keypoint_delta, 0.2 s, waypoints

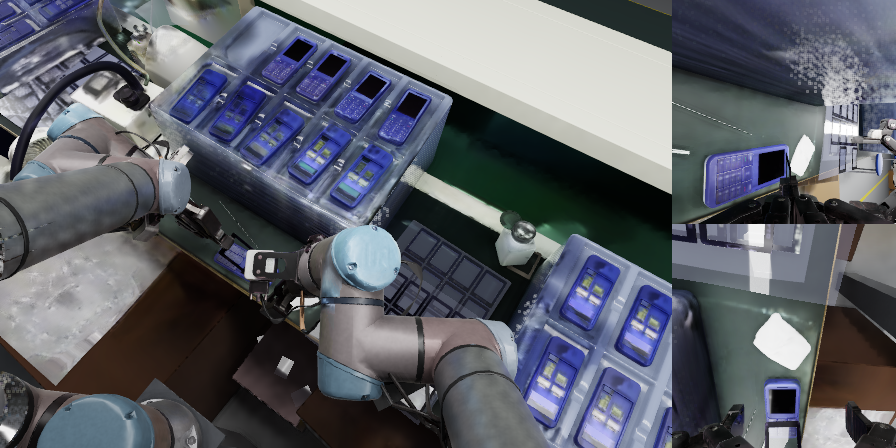R -95 743 284, -43 87 25, -50 0 -86, 88. L -204 749 359, 68 65 -35, 56 -76 -32, 2. Camera 834, 0 88 47, 100 0 0

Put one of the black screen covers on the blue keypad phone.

R500500500498499497502499505 L496510504502497499508491496
